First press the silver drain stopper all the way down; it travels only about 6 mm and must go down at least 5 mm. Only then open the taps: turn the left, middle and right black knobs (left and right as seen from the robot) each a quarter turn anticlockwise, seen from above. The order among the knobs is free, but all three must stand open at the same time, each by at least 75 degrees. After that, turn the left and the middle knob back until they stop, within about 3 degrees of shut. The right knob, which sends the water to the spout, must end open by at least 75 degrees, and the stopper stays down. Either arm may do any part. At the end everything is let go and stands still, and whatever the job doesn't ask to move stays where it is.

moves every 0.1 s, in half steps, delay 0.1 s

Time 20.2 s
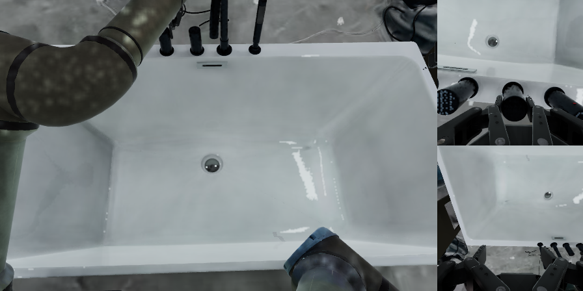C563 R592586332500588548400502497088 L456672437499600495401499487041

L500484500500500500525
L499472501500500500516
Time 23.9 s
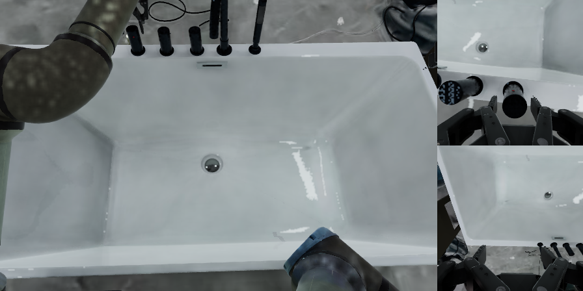C563 R592586332500588548400502497088 L431670438504599486401502487057

L500510500500500500485
L500504500
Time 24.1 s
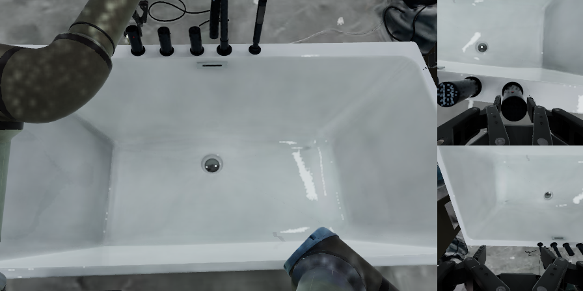C563 R592586332500588548400502497088 L431672438504599486401502487044

L500504500500498500478
L500504500500498500478
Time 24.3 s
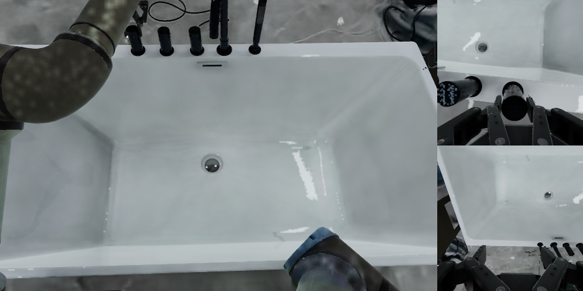C563 R592586332500588548400502497088 L431672438504599486401502487042

L500500500500460506478
L500500500498424511479
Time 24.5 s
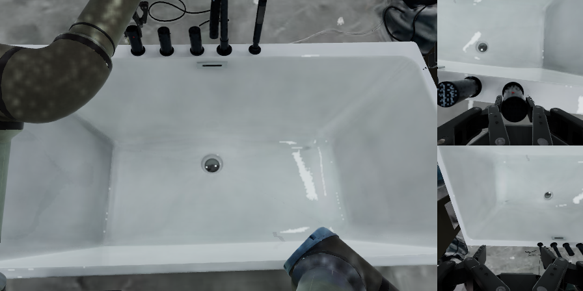C563 R592586332500588548400502497088 L431672438504599486401502484041

L500500500497386516479
L500500500495378517479
